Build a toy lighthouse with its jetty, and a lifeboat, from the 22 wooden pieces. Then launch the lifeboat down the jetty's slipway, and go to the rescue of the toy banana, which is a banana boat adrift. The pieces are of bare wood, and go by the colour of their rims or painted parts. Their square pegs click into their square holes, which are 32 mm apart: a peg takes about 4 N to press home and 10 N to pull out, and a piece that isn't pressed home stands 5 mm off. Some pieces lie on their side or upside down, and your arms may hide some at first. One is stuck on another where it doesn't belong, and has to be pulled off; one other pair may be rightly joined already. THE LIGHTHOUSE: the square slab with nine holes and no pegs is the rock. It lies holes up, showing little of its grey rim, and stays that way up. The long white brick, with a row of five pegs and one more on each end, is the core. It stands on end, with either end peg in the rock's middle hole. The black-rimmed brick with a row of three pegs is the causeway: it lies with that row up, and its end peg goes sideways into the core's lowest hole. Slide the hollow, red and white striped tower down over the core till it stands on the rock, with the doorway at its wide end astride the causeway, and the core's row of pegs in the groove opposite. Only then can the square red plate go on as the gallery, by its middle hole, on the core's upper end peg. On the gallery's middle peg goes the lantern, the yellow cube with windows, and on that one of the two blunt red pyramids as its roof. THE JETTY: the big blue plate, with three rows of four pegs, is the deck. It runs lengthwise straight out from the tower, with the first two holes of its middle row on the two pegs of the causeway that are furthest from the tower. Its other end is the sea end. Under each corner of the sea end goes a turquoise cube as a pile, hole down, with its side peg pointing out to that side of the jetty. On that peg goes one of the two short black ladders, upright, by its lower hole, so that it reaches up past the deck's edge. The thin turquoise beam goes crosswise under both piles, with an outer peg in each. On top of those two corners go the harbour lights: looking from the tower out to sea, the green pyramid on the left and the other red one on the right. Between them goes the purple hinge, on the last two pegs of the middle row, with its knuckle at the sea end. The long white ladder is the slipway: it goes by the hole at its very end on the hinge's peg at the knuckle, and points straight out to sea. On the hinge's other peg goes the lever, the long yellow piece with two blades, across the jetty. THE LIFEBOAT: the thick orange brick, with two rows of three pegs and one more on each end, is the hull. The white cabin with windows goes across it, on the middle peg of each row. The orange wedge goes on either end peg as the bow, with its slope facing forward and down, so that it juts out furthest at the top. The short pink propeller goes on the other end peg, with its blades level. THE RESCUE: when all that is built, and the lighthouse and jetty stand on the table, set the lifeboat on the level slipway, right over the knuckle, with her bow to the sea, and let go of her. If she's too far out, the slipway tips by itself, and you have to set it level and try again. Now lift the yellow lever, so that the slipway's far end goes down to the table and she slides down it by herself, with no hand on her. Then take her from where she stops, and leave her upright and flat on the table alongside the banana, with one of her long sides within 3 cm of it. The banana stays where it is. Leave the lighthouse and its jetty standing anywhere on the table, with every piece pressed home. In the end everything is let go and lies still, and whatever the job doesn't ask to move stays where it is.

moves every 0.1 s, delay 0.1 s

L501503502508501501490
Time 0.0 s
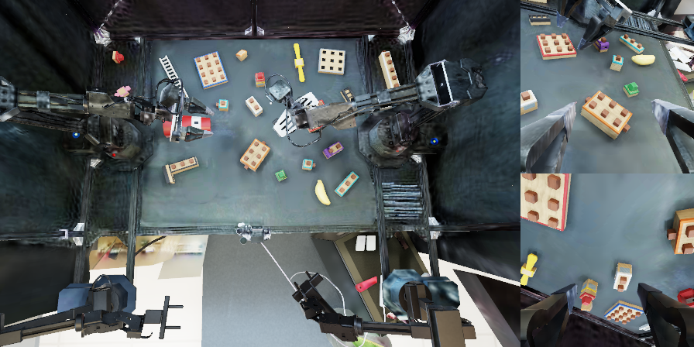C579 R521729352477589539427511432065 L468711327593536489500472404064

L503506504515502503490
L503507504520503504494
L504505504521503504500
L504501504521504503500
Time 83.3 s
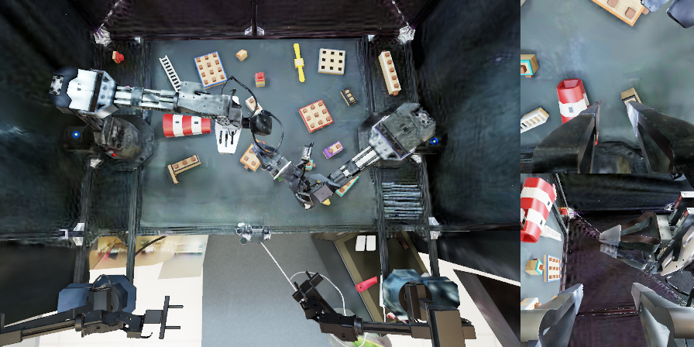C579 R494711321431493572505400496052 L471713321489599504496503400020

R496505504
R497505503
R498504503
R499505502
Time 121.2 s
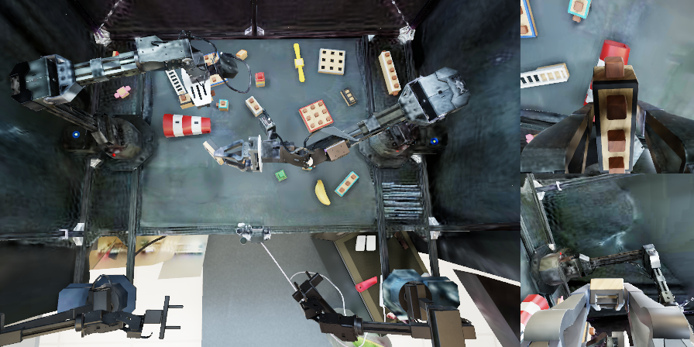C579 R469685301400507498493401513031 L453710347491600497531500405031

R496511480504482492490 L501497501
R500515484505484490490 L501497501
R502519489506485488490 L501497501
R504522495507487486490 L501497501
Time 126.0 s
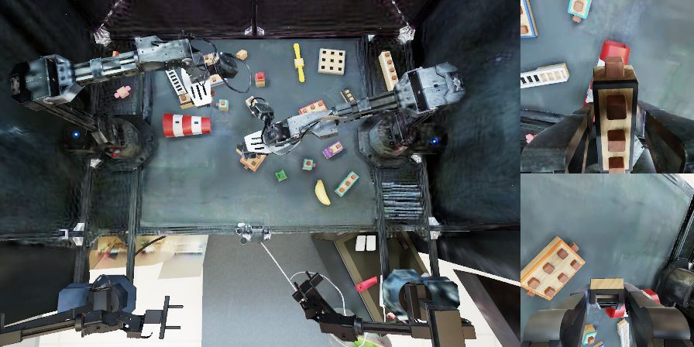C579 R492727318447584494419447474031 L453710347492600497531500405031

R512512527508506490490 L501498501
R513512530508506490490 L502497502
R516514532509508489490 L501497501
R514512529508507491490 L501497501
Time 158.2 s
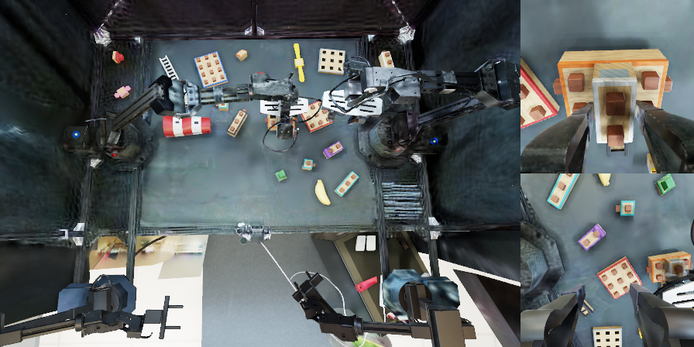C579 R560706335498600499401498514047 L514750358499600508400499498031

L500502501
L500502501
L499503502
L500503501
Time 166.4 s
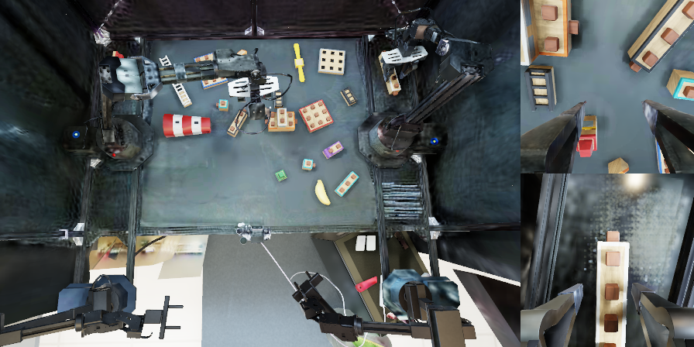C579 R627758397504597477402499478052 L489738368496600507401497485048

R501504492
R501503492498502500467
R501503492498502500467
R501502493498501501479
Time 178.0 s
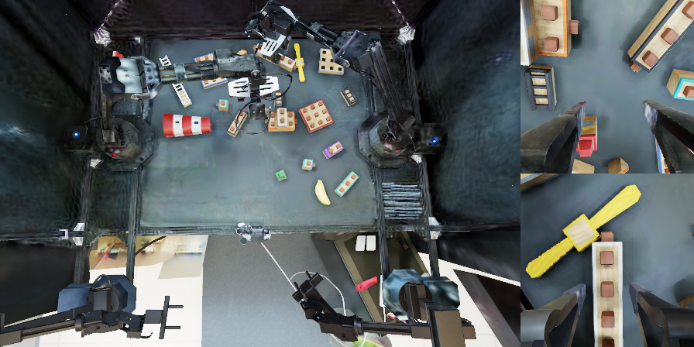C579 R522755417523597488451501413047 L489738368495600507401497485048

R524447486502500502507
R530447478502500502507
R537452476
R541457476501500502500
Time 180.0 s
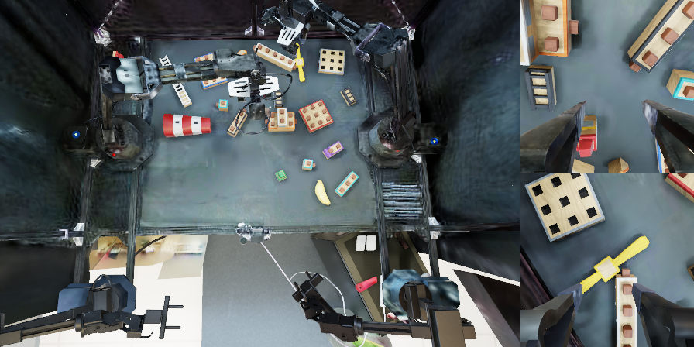C579 R535742417524596487451500413053 L489738368496600507401497485048

R500498506
R502496505
R502495506
R501494505
R501494505
R502495505
R502495505
R501495505
R502496505
R501494505
R501495505
R501496504
R502495505
R501495505
R501495505
R501495504
R502495504
R502495504
R502495505
R501495504
R502495504
R502495504
R502495505
R502495505
R502495505
R502496504
R501495505
R501496504
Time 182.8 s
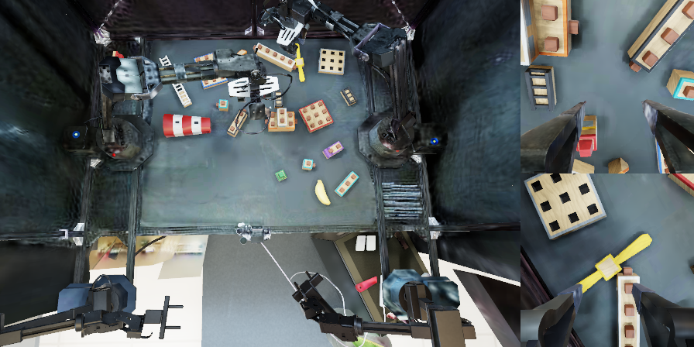C579 R535743418523596487451500413053 L489738368496600507401497485048

R501496503
R501496503
R500495502
R501495503
R502495503
R501496503
R502496504
R502495503
R501495503
R501496502
R500495503
R510483487
R518469473
R523465465
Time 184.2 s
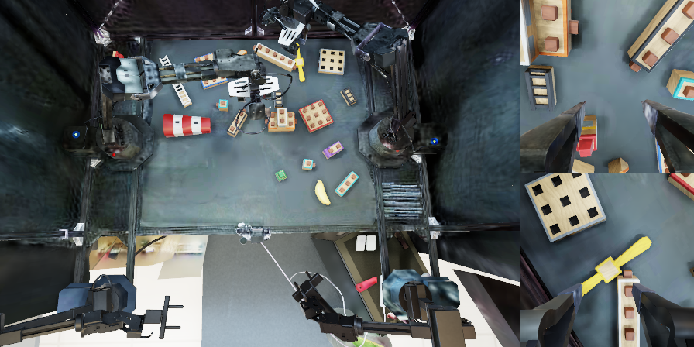C579 R538740415524596487451500413053 L489738368496600507401497485048

R521469464
R516479469
R497496484
R479508499499499501500
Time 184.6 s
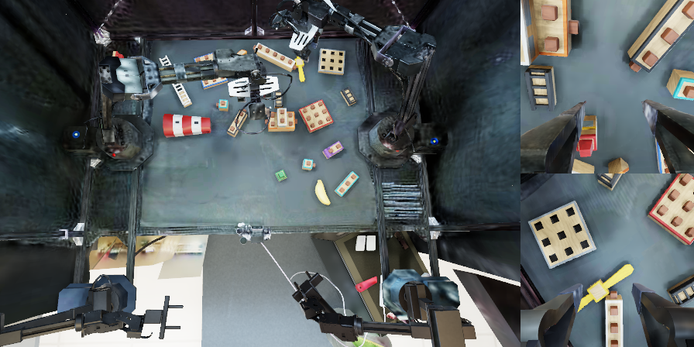C579 R543733406523597488451501413053 L489738368496600507401497485048

R472515506
R469518512
R469519517
R473517517
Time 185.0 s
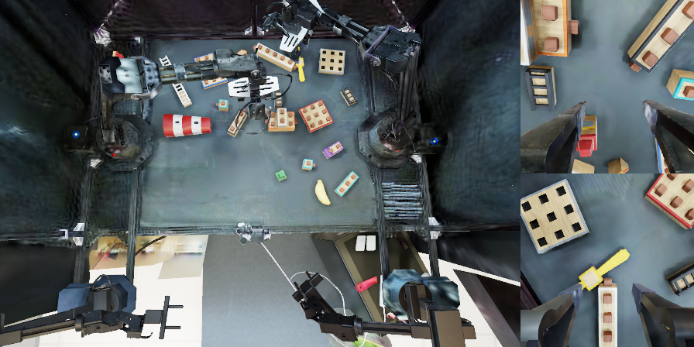C579 R534740410523596487452499412053 L489738368496600507401497485048

R474519517
R475520518501499502500
R475521516
R483510510
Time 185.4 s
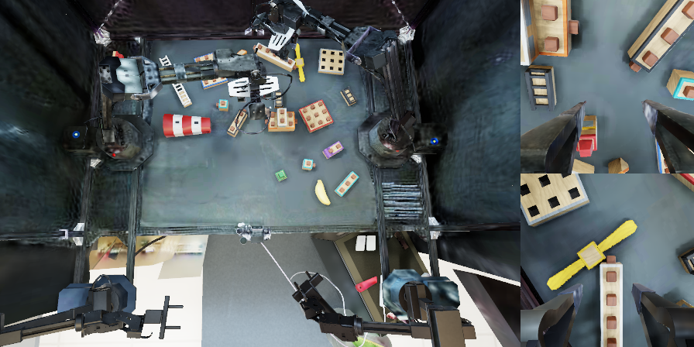C579 R526748416523597487452499412053 L489738368496600507401497485048

R490511504
R495512501
R495514500
R497513499
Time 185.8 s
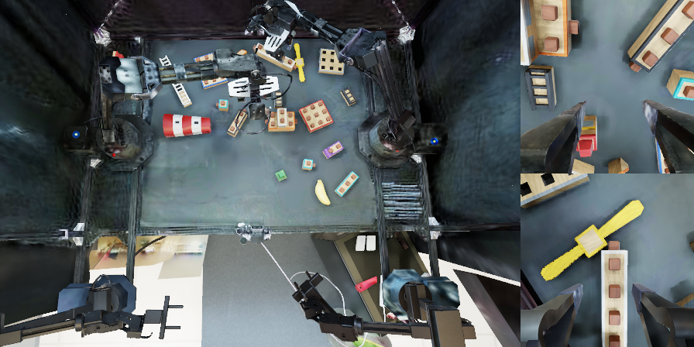C579 R523752418522597488452500412053 L489738368496600507401497485048

R499510498499500499500
R501509497
R501507498
R502505500
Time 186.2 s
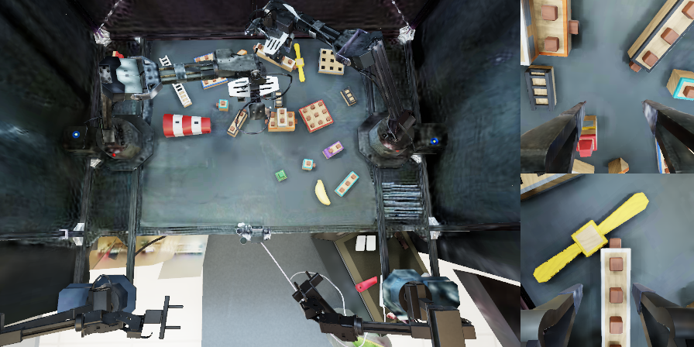C579 R523756418522597487452499412053 L489738368496600507401497485048

R503506499
R504507498
R504505498
R502502498
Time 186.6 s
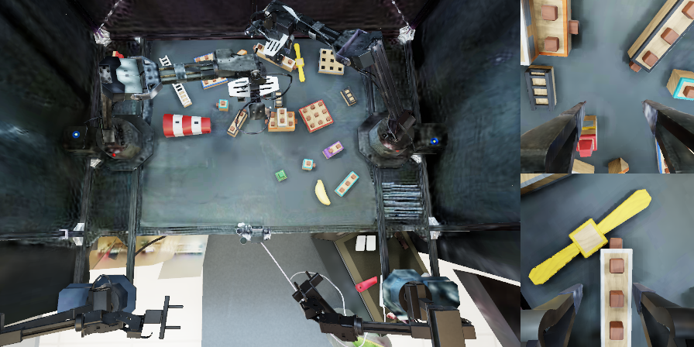C579 R524759418522597487452499412053 L489738368496600507401497485048

R503500499
R502498500500501500466
R502499499500501500466
R502499499500501500478
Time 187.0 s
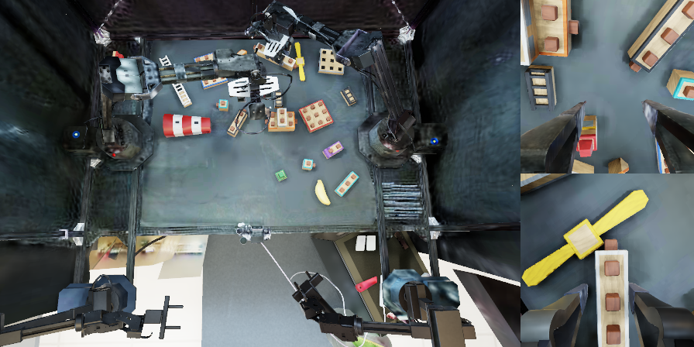C579 R524759418522597487452499412031 L489738368496600507401497485048

R502498499500501500489
R502498499500500500488
R501498500500501500488
R501499499
R503499500
R502498499
R501498500
R502498500
R503499499
R502498499
R503499500
R502498500
R502499500
R502499500
R503498500
R502498500
R502499499
R503499499
R502499499
R502499499
R503499500
R501484501500500501490
R499469502501500502490
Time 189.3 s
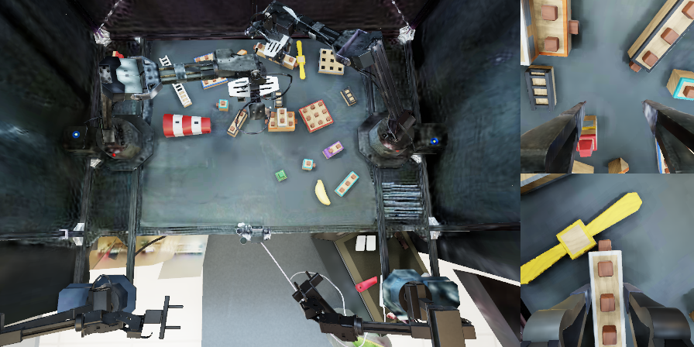C579 R524759418523597487452499412031 L489738368496600507401497485048

R499470502
R486468500505501510490
R476470497508502515490
R469471495510503520490
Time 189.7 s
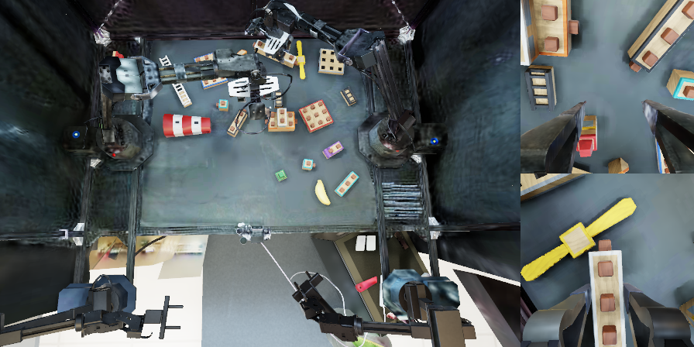C579 R521753418516598489451498413031 L489738368496600507401497485048

R466474493510504521490
R465476492509505522490
R467475494509505522490
R469473494509506522490
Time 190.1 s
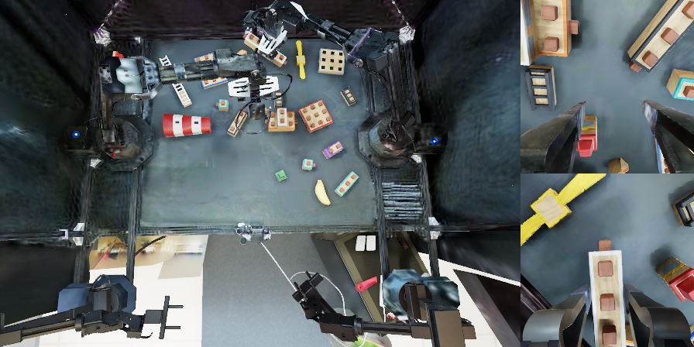C579 R510748416493600498447494415031 L489738368496600507401497485048

R470472494509507522490
R471469493508507522490
R474469493508507522490
R476466494508507522490
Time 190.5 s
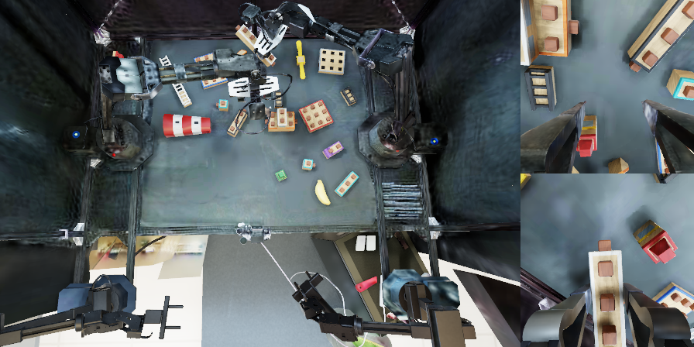C579 R501742414470595508442488420031 L489738368496600507401497485048

R478465493508508522490
R481465494507508522490
R482465493506508522490
R486469495506509522490
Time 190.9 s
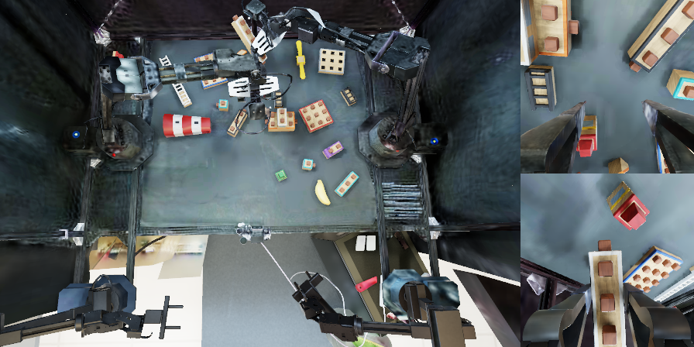C579 R495733412449584518438479424031 L489738368496600507401497485048

R487471495506510522490
R491475496506510521490
R495481498507510520490
R502487502508512518490
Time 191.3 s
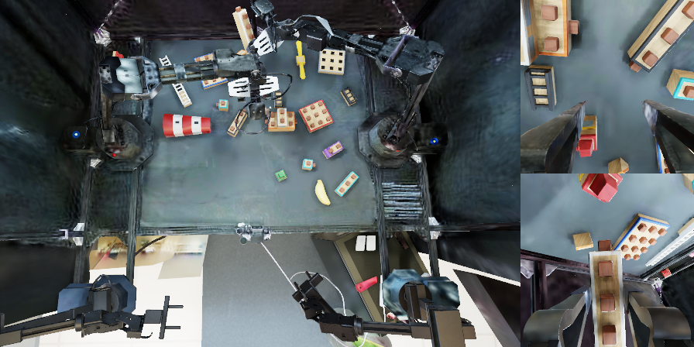C579 R492728412434569529436468431031 L489738368496600507401497485048

R508492505508514517490
R517495508509515514490 L511503499496494496500
R521497509508514512490 L522504498492489491500
R517496507507512507490 L519503501493491492500
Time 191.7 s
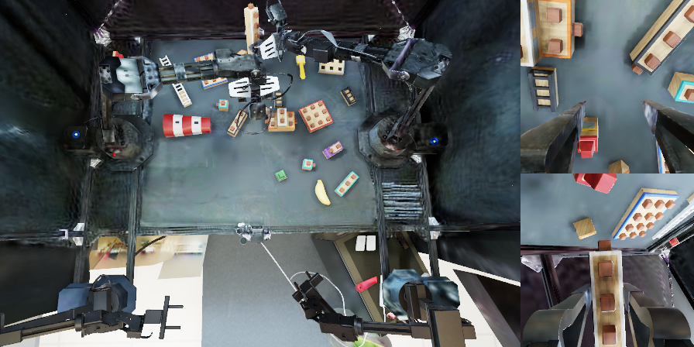C579 R496728415430555545431462439031 L492738366500600503402500481048

R523498509507514504490 L520504503493491492500
R527500509506516504490 L520504502493490492500
R527501508504515504490 L520504501493490492500
R524499506504511502490 L517503502494492494500
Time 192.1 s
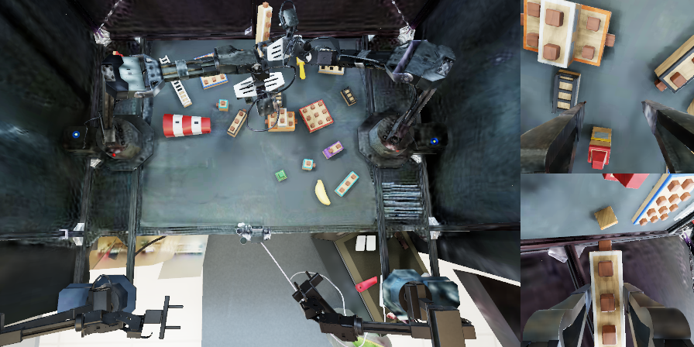C579 R505730418437549560423462449031 L498740365510599496405508471048

R520498503505508501490 L515504502495493495500
R516498501505506500490 L512501503496494496500
R513498501504505500490 L510502503496495497500
R511498499503503500490 L509502503497496497500
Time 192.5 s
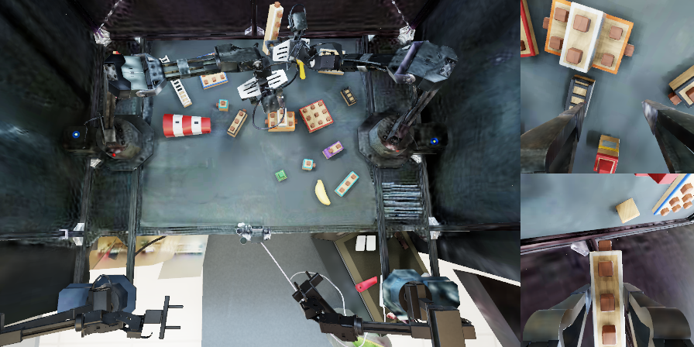C579 R511731420442546567419463455031 L502740365515599492407511465048

R510496500503503500490 L508502503497496497500
R509496500503503500490 L508502503497496498500
R510497501503503500490 L508502502497496498500
R509497499503503500490 L507503503498496498500
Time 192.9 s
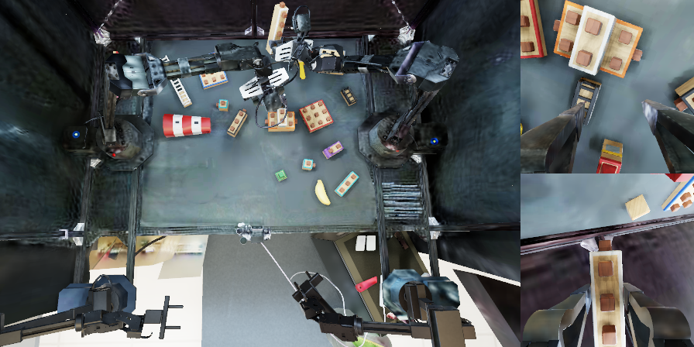C579 R514731421445545570417464458031 L504740364517598490408512462048

R506497499 L505503504498496498500
R503497499 L504503503
R501497498 L502503504
R501497497 L501503504
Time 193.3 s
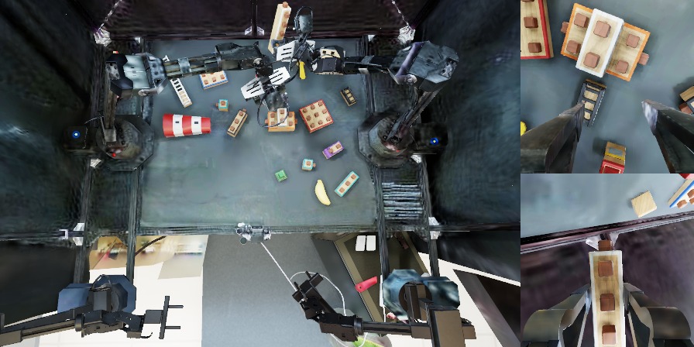C579 R515731421447544572416465459031 L505740364520597489409514460048

R501496498 L501504502
R501497497 L500504503
R501497498 L501504503
R502496498 L501504501
R501497497 L501504502
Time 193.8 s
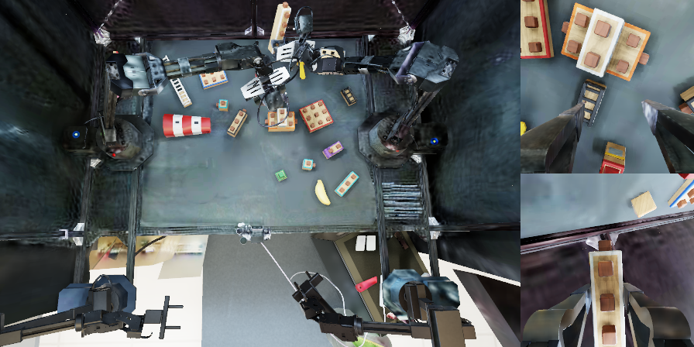C579 R515731421447544572416464460031 L505740364520597489409514460048

R500496498 L500505503
R501497498 L500504503
R501496498 L501503503
R501496497 L500504503
R501496498 L500504503
R501496498 L501503504
R501497497 L501504502
R501494499 L500505503
R500497498 L501504503
L501504503
R501499498 L501503504
R501498499 L500504503
R501498498 L501504502
R501498499 L500504503
R500498498 L501504502
R501500498 L500504503
L500504502
R500498498 L500503503
L500504502
L501503503
R500497498 L500505502
R500498498 L501503501
L501503503
